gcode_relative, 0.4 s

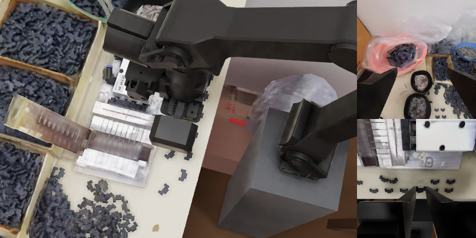R 199 -246 44, -1 -1 -100, 0 -100 1, 15. L 358 213 280, 77 -2 -64, -1 -100 2, 86. Camera 143 -2 756, 8 -29 -95, -96 -26 -1

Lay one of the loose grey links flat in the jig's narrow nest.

T1 G91 G1 X0.4 Y-0.2 Z6.6 A-0.2 B0.2 C0.0 S11.9
